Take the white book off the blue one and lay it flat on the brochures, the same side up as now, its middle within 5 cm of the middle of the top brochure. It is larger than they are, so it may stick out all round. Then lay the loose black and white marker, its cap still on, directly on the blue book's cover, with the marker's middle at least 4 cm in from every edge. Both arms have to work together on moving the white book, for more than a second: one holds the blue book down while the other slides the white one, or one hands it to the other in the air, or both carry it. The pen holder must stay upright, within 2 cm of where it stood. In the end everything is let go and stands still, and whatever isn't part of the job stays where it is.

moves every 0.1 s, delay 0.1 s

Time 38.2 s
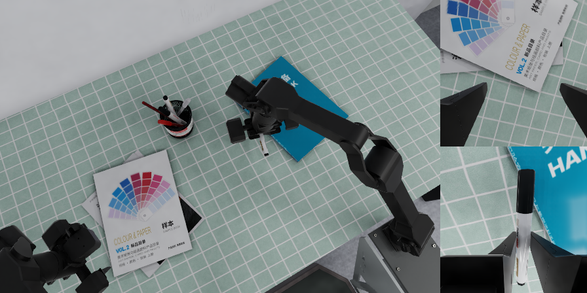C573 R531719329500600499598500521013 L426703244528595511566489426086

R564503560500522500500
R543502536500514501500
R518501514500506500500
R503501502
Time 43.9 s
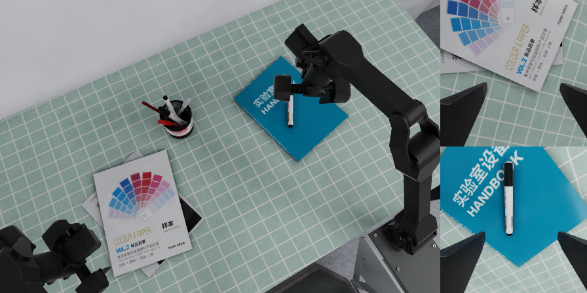C573 R557704344500600500600500495087 L426703244528595511566489426086

hold
hold
hold
hold
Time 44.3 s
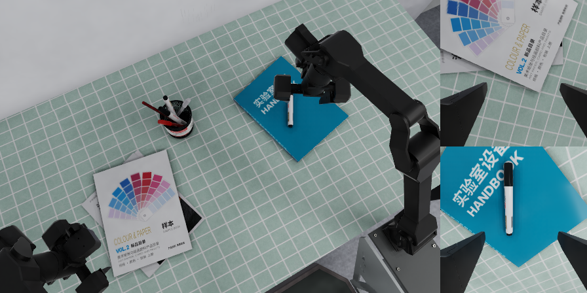C573 R557704344500600500600500495087 L426703244528595511566489426086

done
